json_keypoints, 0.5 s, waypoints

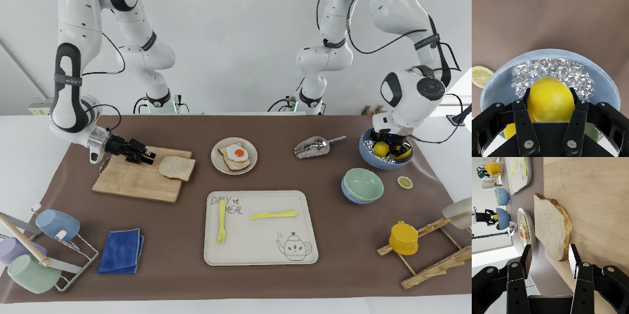R 456 -347 67, 16 88 -44, -7 -44 -90, 50. L 440 576 88, -13 19 -97, -82 -57 0, 56. Camera 981 -35 795, -59 3 -81, 3 100 1
{"right": {"points": [436.2, -453.1, 119.9, 458.3, -332.1, 98.1, 453.4, -362.4, 35.7]}, "left": {"points": [456.0, 553.4, 204.9, 409.1, 554.3, 88.1, 471.4, 597.6, 88.1]}}

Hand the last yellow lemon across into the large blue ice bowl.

{"right": {"points": [434.2, -452.8, 119.5, 456.4, -331.8, 97.8, 451.2, -362.3, 35.0]}, "left": {"points": [457.3, 550.7, 216.3, 405.2, 547.9, 99.5, 477.8, 598.6, 99.5]}}
